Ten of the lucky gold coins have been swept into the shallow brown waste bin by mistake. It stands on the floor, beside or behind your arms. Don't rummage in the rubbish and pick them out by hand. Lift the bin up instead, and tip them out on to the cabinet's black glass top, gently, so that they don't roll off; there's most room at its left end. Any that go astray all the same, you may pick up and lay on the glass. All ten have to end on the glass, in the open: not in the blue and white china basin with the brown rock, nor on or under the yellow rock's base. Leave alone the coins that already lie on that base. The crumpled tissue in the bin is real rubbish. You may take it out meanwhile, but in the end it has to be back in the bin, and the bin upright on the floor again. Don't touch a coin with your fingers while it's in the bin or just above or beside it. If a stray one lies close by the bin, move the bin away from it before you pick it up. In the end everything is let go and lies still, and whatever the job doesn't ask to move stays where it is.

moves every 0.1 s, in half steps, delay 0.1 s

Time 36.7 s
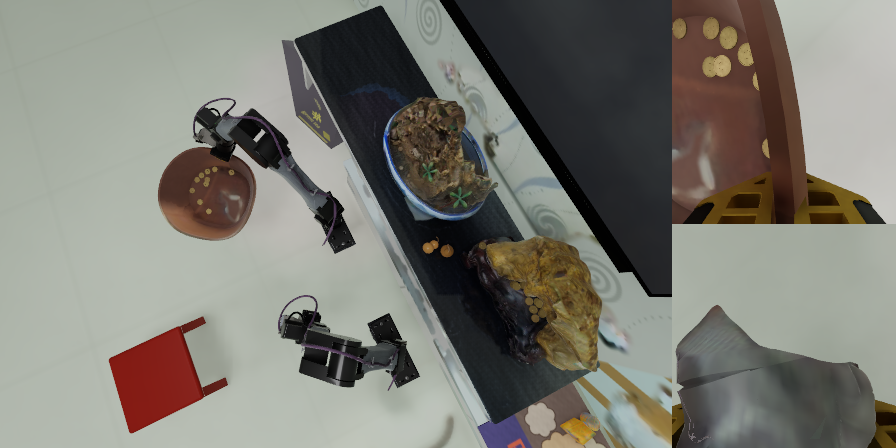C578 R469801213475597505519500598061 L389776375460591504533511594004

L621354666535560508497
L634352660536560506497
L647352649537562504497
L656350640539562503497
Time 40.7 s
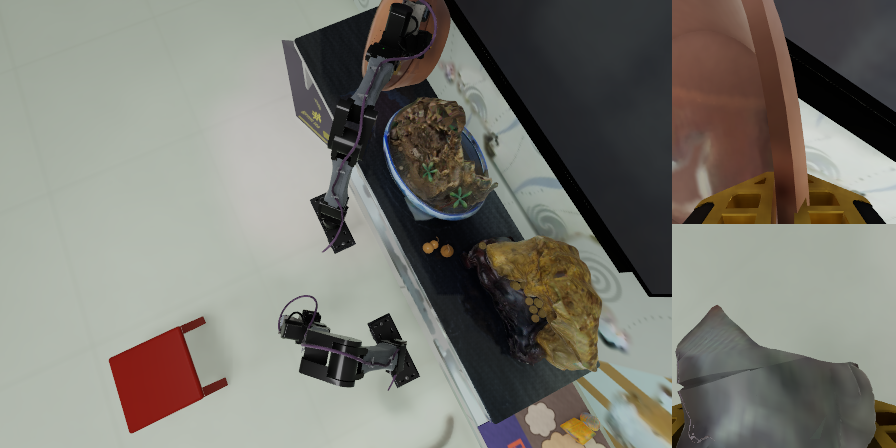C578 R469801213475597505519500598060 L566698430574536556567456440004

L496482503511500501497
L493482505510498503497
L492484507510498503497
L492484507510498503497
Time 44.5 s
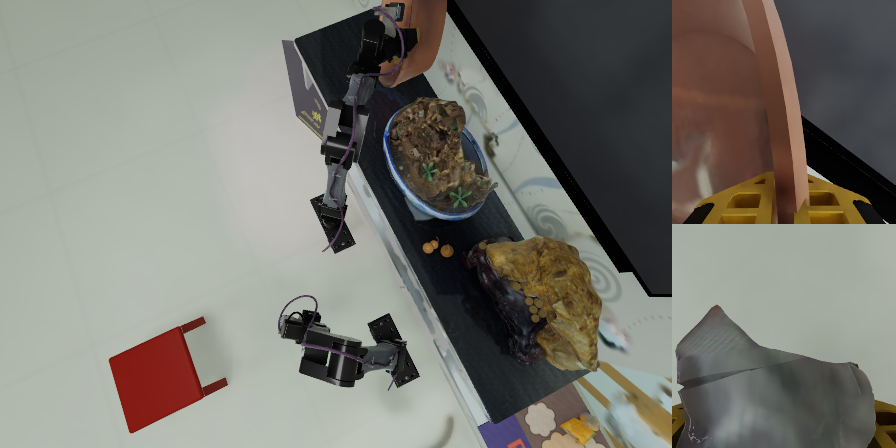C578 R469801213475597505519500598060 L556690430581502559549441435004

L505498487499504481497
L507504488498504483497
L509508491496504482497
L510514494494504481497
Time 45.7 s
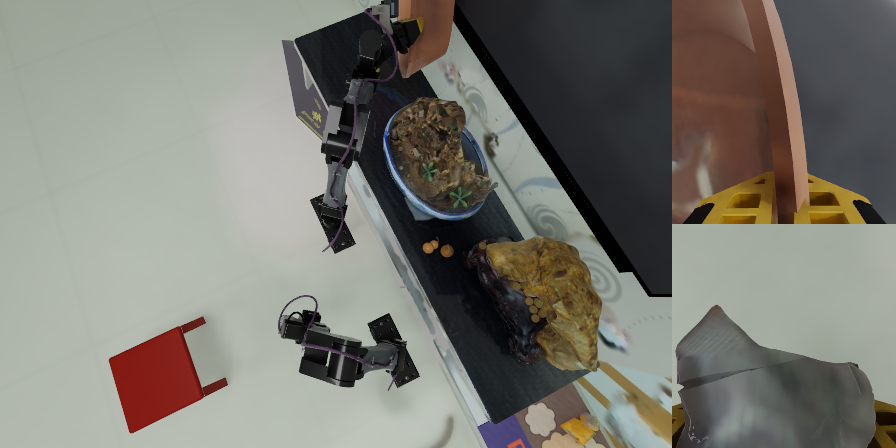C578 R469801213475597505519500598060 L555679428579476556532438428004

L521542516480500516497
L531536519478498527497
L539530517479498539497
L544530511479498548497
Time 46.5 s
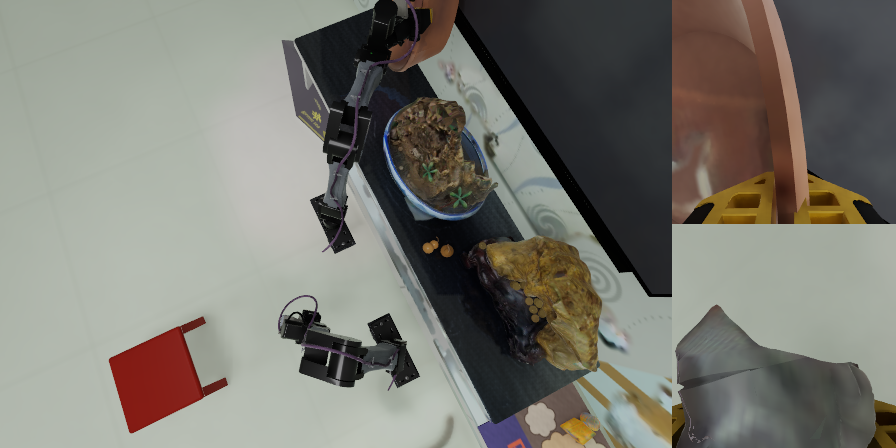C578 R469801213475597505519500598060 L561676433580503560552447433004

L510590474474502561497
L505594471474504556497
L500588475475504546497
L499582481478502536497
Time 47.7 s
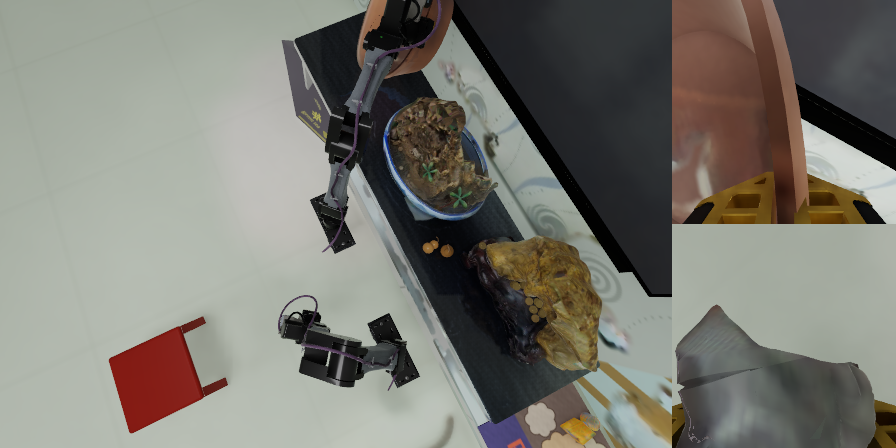C578 R469801213475597505519500598060 L562683427573536558568464436004

L504534502492500502497
L502520501495500502497
L500508500
L500504500
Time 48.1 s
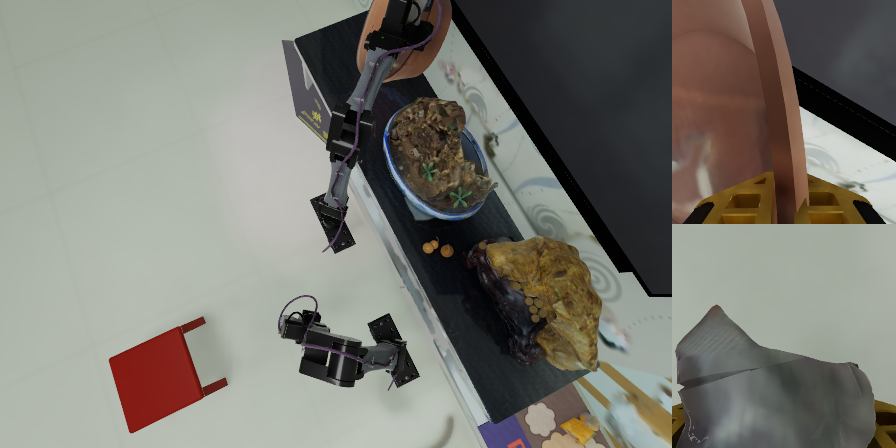C578 R469801213475597505519500598060 L563687428572540556569463437004

L500506500
L500504500
L500504500
L501504498
L500504500
L501504498
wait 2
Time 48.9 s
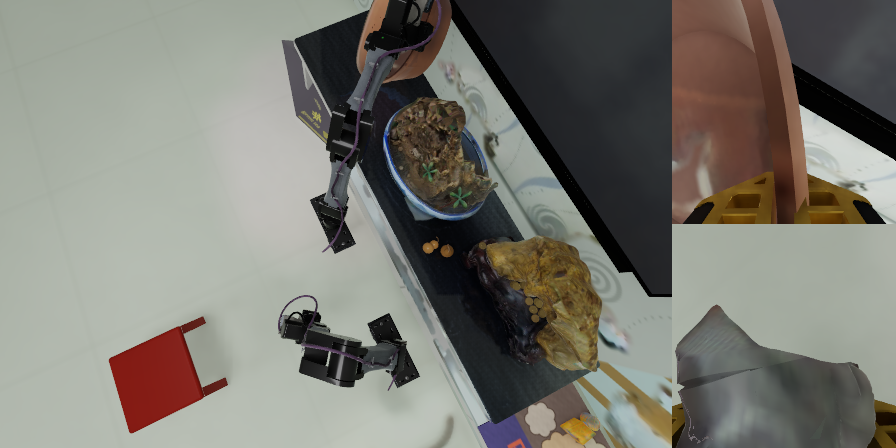C578 R469801213475597505519500598060 L563688427572540556569463438004

hold
L500496500
L500496500
L499496502
L499494502
L499494502
L499494502
L485496499501496503497
L471498495500494504497
L435506490498486512497
L402506479498480520497
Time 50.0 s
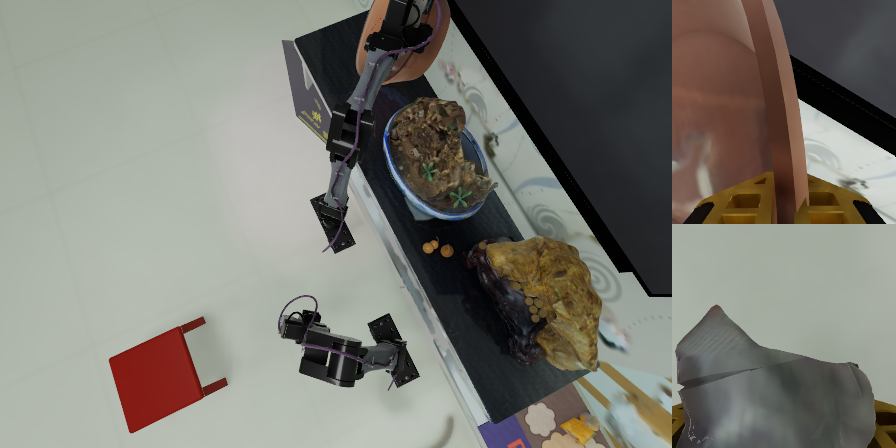C578 R469801213475597505519500598060 L563691427572542556570463439004

L352504458498470529497
L315494442499464538497
L294502435498460542497
L294520435494458545497
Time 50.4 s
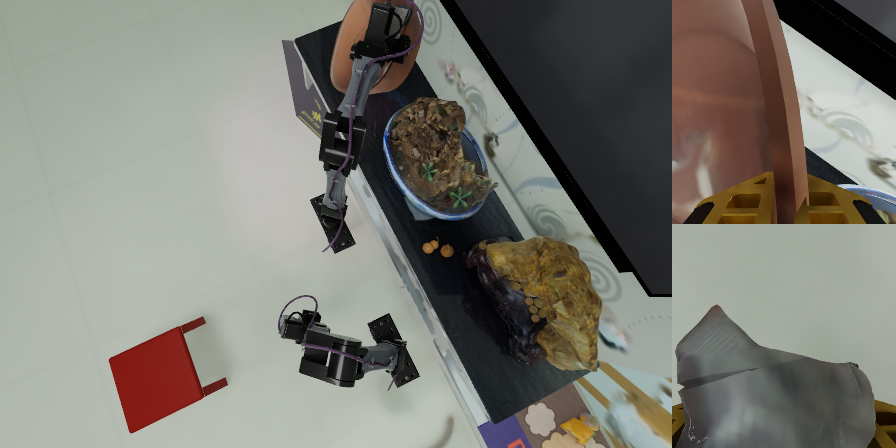C578 R469801213475597505519500598060 L544696423558553562581469450004

L301554451486458542497
L310580464477456538497
L311600490475454530497
L310604506476452523497
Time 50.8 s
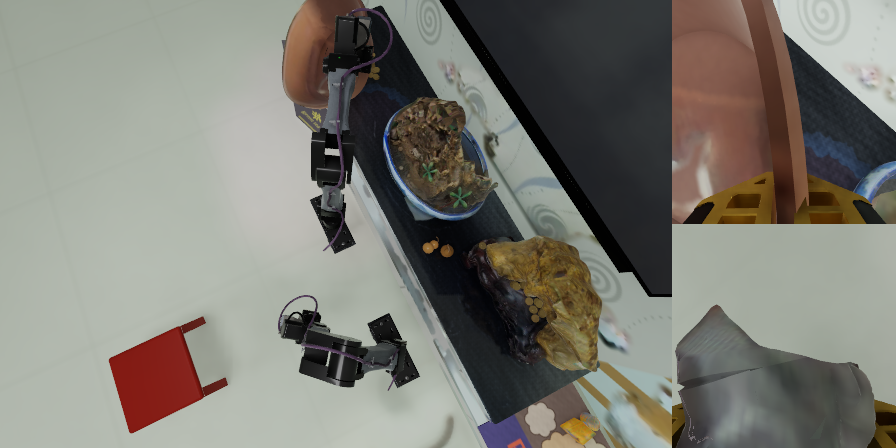C578 R469801213475597505519500598060 L514703419533563570594483471004

L307608515479450518497
L305618523480448516497
L304628513481448515497
L302628499480446512497
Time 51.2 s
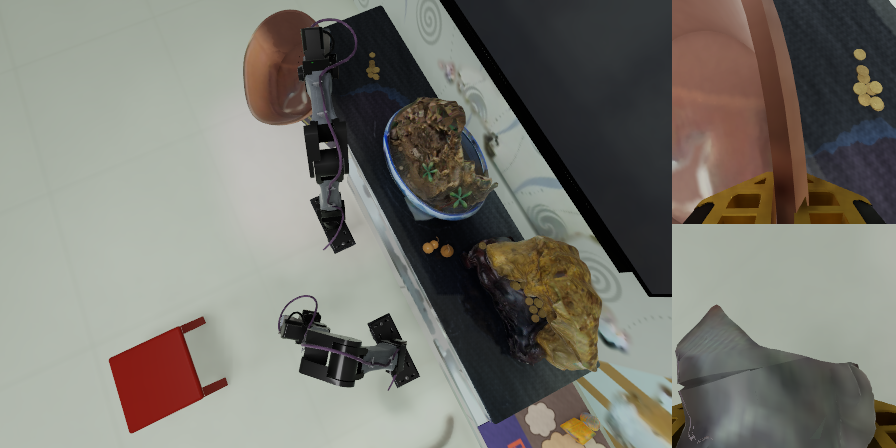C578 R469801213475597505519500598060 L484719422510571569599488498004

L303622481483446511497
L302618470483446511497
L307618449483446511497
L311622433480444507497
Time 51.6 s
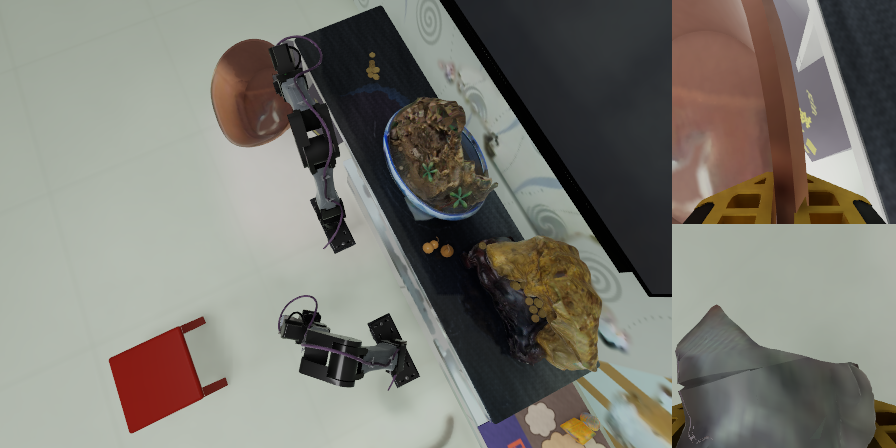C578 R469801213475597505519500598060 L455738421489577563597493525004

L319624410478444506497
L327628396479444505497
L338628375477442504497
L347628364477442501497
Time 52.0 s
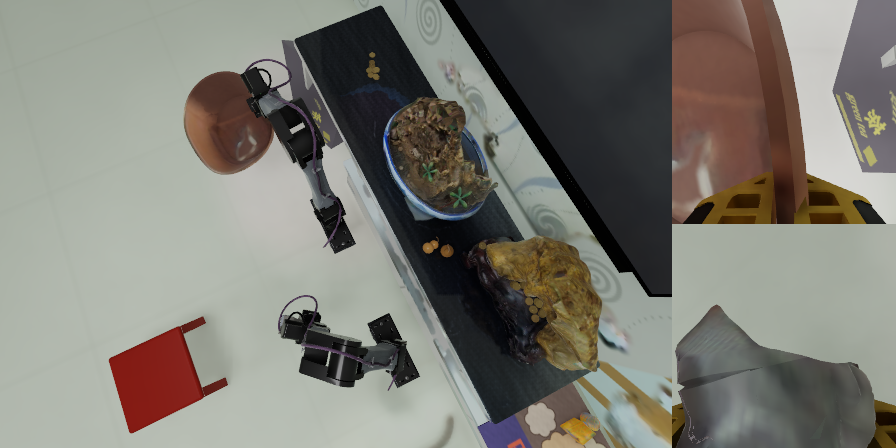C578 R469801213475597505519500598060 L427755410472580553587498549004

L361626349477440501497
L373626337475440500497
L390628321474440497497
L402628312474440497497
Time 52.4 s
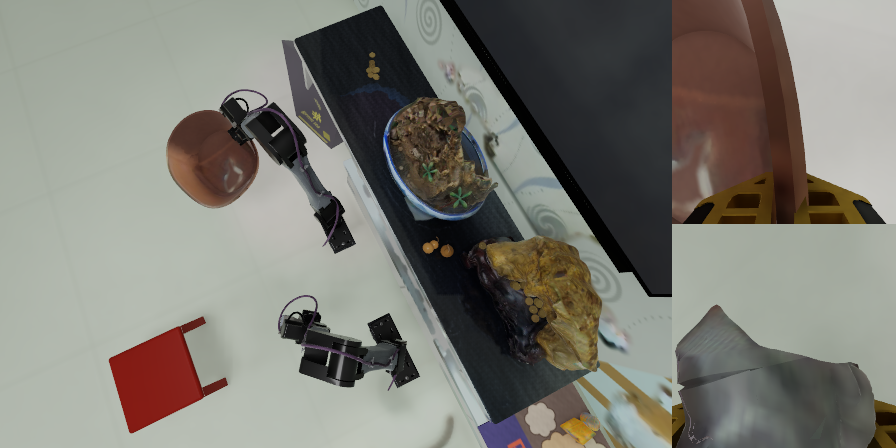C578 R469801213475597505519500598060 L404773390459583538571502570004

L423628299473440495497
L439626291472438494497
L461624283473438492497
L477624280471438491497
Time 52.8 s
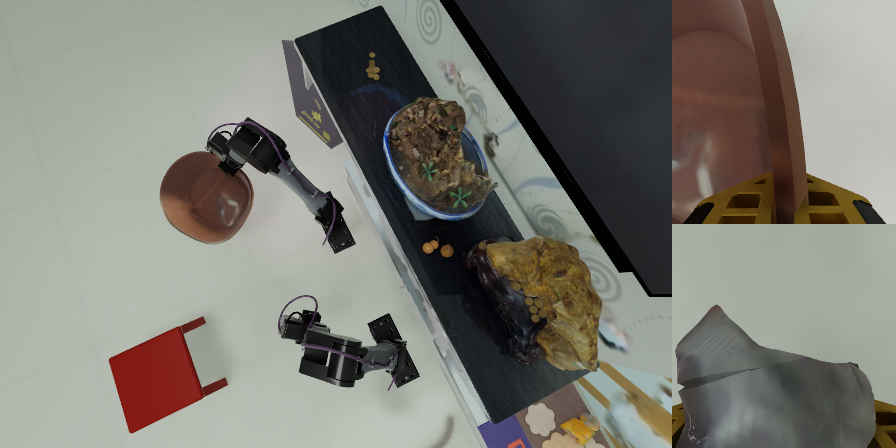C578 R469801213475597505519500598060 L389791363452585520550507586004

L500620274472438489497
L520620272471438486497
L546616270470436484497
L565614273471436482497
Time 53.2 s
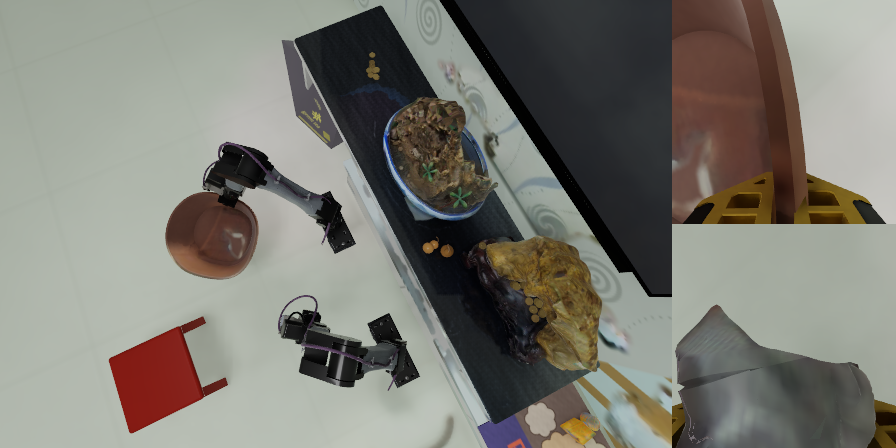C578 R469801213475597505519500598060 L385807333451587501525513596004

L591610279470436479497
L610606282471436477497
L624604301472438476497
L633604320474440477497
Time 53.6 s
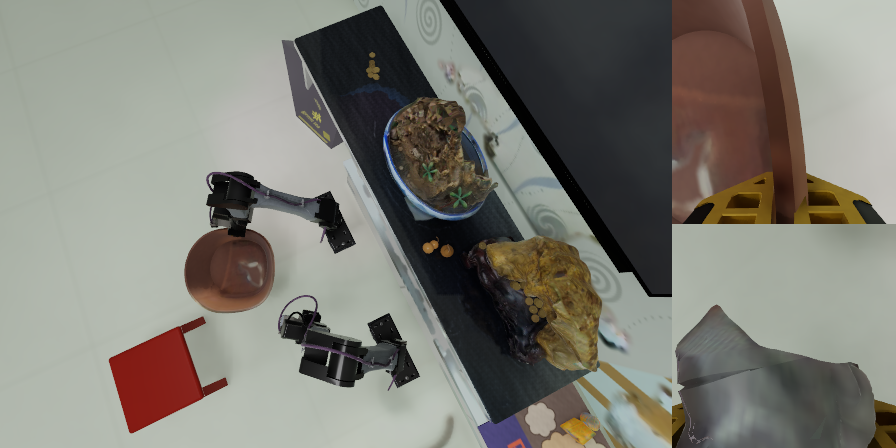C578 R469801213475597505519500598060 L392822302457588481497519598004

L628606353477448476497
L623608378479454475497
L603604411483464477497
L581596430485470481497
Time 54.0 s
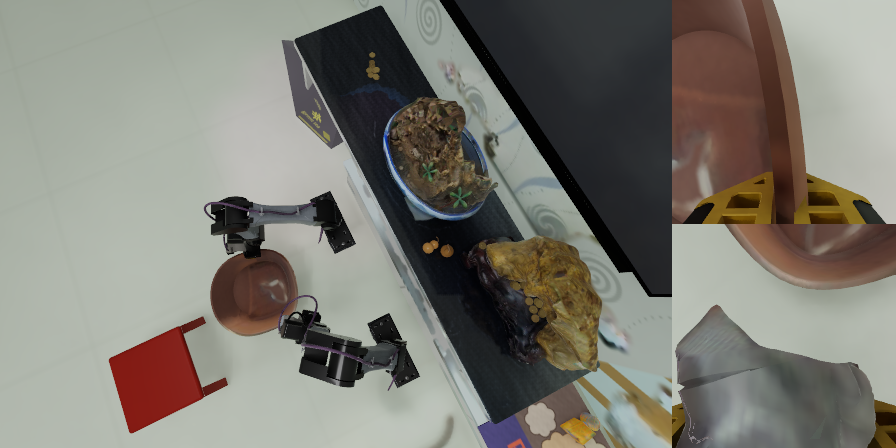C578 R469801213475597505519500598060 L404838282467589468477525594004

L564576450486478483497
L557562463487482482497
L564552478494484478497
L574548486497486476497
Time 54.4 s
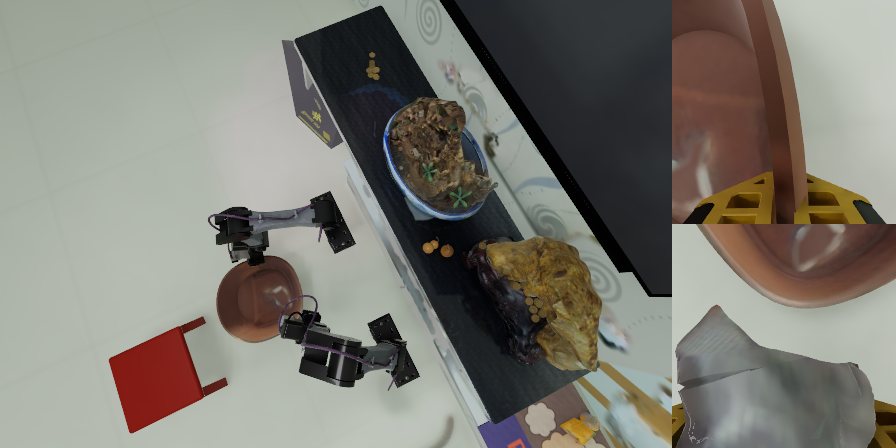C578 R469801213475597505519500598060 L404847275466586461470529591004

L580542491500488475497
L579540493501488473497
L578538495503488474497
L580538496503488474497
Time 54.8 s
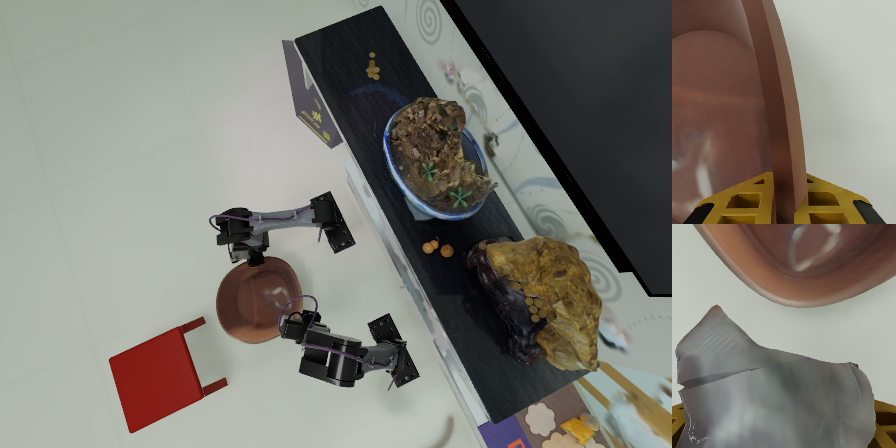C578 R469801213475597505519500598060 L404848274466585459469531590004

L580536496503488474497
L580536496503488474497
L577534497503490474497
L569530499504490475497
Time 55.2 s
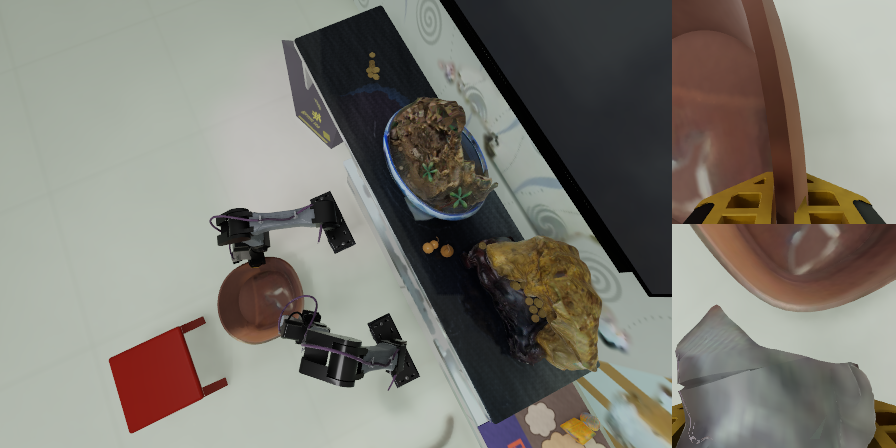C578 R469801213475597505519500598060 L406849274468585458469532589004

L557524504507492479497
L547520510508496481497
L539516512508498481497
L538516514507498483497
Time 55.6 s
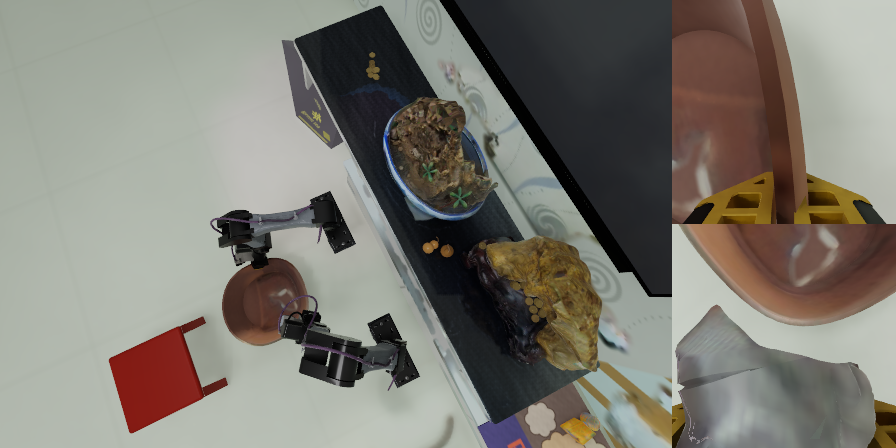C578 R469801213475597505519500598060 L408850272471585456466534588004

L536516513507500483497
L534514512507500483497
L532514513508502486497
L527512513507502488497
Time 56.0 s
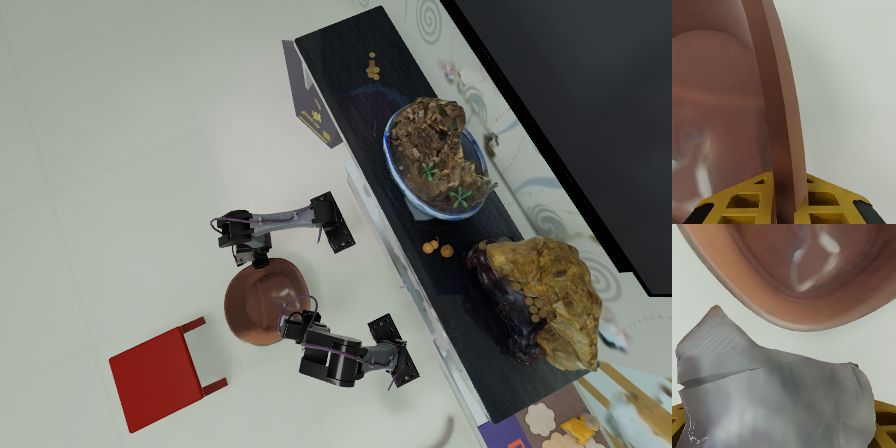C578 R469801213475597505519500598060 L409850272473585455466535587004

L525512513507502488497
L521512512506502489497
R491504504 L521510512506502489539
R482508508500502500500 L521510512506502489539
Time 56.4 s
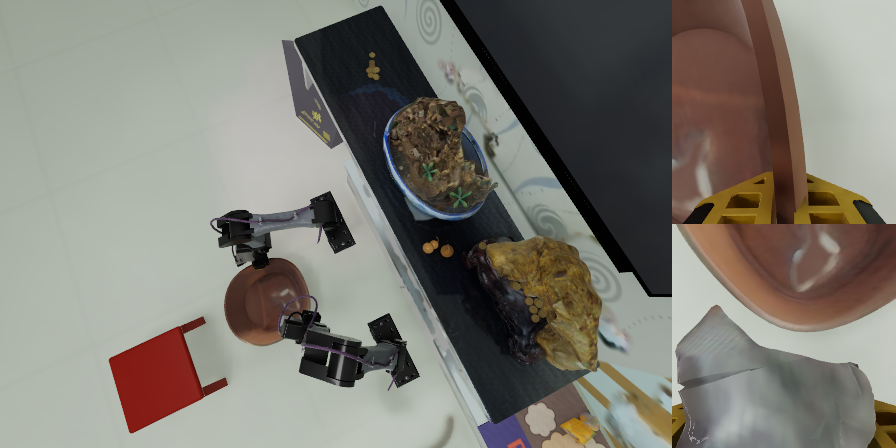C578 R469801213475597505519500598060 L411851272475587457466534588010

R459524516499504502500 L505502503502504496525
R440534526501506503500 L471488491494504511500
R417554539502508505500 L452482483490504518500
R407568549502510505500 L451480482489504519500
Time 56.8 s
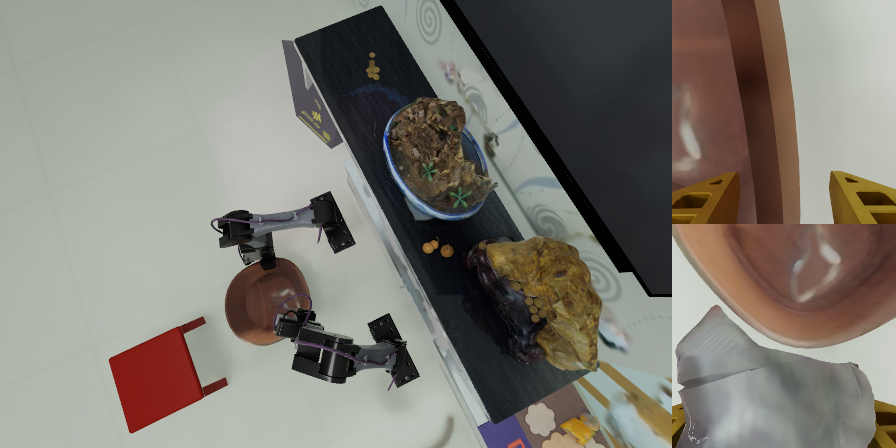C578 R462805214475597505519500598060 L419854276486592463470532590042

R403586561501512507500 L453474486489502519500
R403596565502512508500 L457470490490502518500
R415606563501512507500 L469456499491502513500
R424612559502510508500 L474440506492502511500
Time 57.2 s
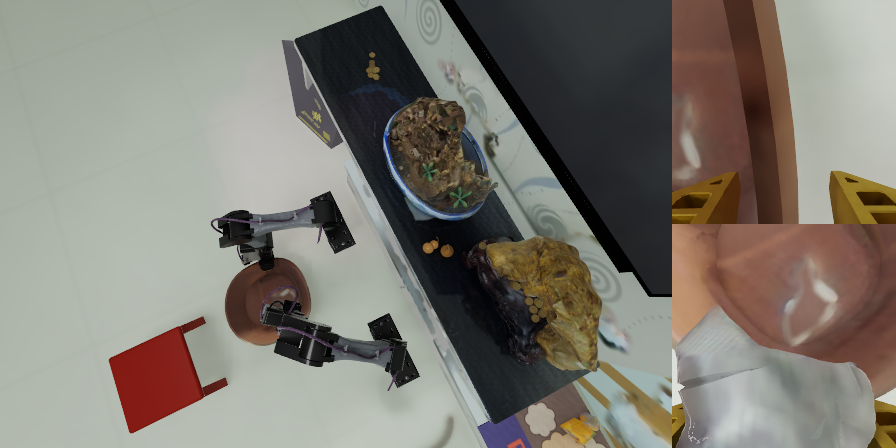C578 R447820222472596507524500597060 L418854275483591462469531590042

R440616552502508505500 L475412516492502511500
R451616544502508505500 L461392526491502516500
R458616534502506505500 L458380532492500519511
R467616527 L465380535492496519511
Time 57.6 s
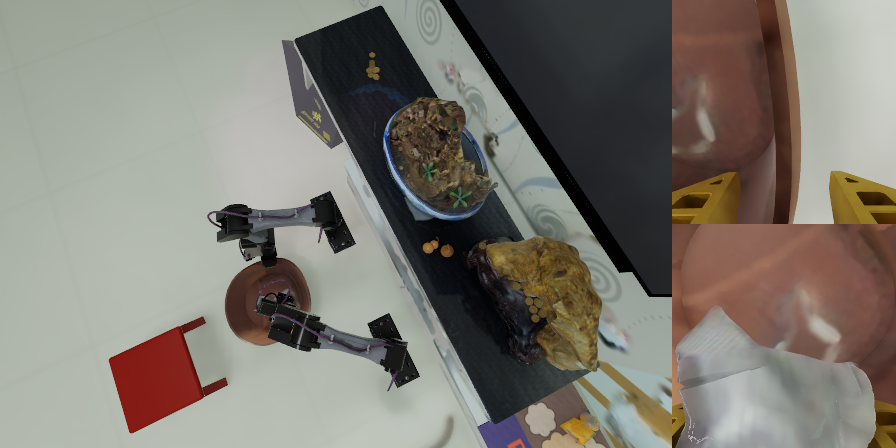C578 R437840229470595508527500596060 L421845279484591462472533590044

R474612522 L479392530494494515512
R481608519 L487406527493494512506
R493590517 L490428518494494511506
R502578513498504495500 L492444511493494508500
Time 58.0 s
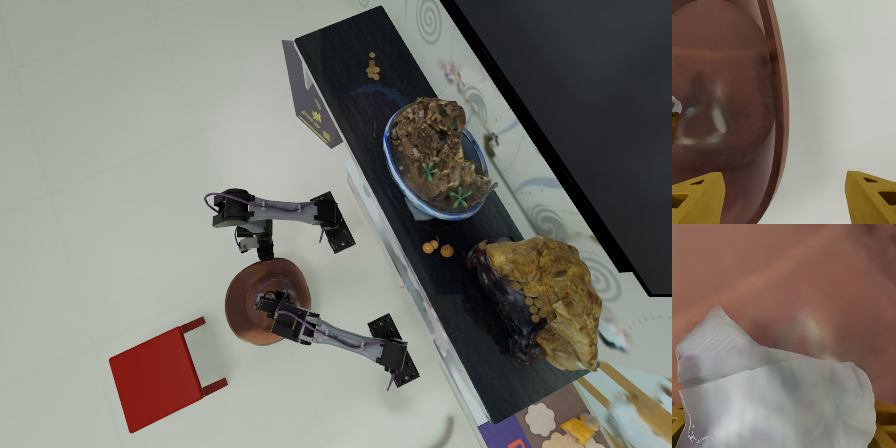C578 R431859231467594510528500596060 L420830285480590462471532590058

R508556511498504492500 L486462504493496508500
R509542509497504494500 L484470500493496508500
R511524508498502495528 L479474500495496509500
R513514509498502495528 L478474499495498509500
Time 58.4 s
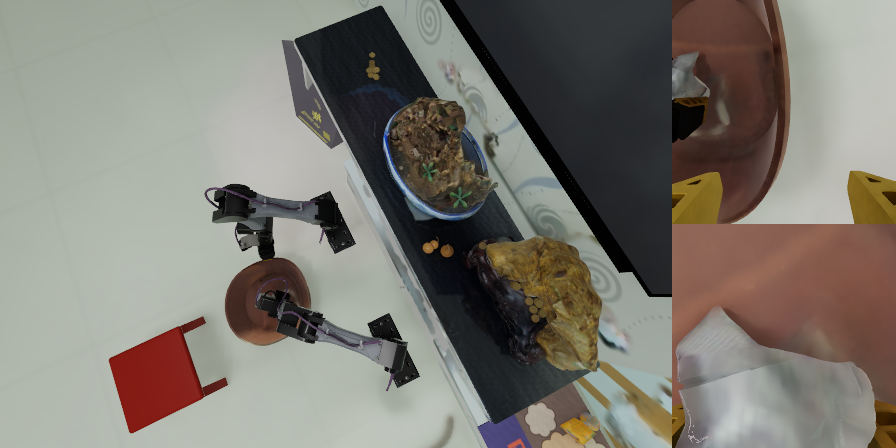C578 R429867231467594509528500596066 L422828286480590461470532590060

R513510509498504495516 L478474499495498509500
R513508509 L476474498495498509500
R510508510 L478478499495498509500
R510508510 L487486500497498505500
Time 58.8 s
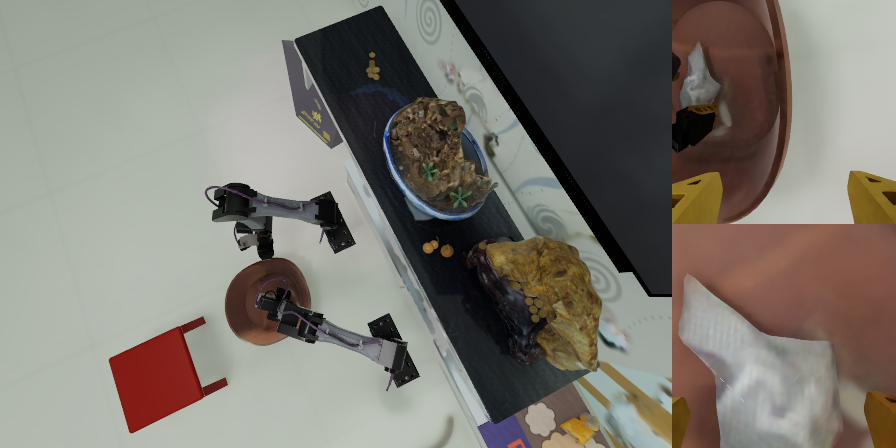C578 R430867231468594509528500596087 L420825286479589460469532589060

R511498508 L498496499
R511488504
R513462498
R511432497
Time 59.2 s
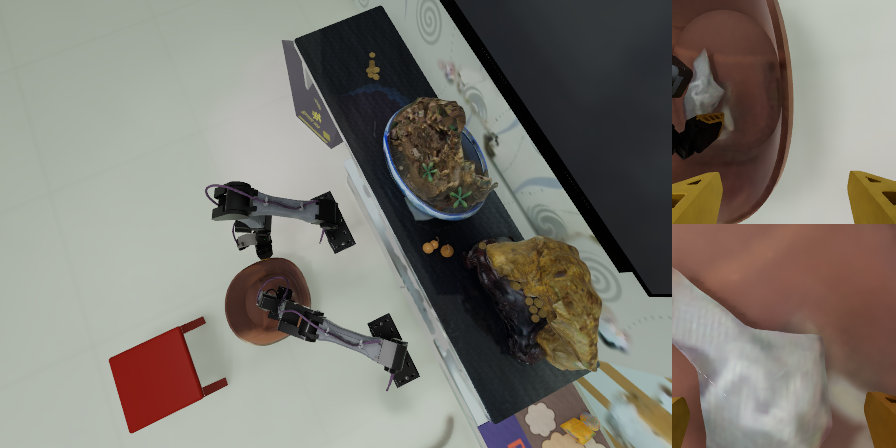C578 R433869232471595509529500596087 L420824286478588459468533589060

R492380502502500505500
R457334513506500519500
R440310518509500525500
R443310517508500527500
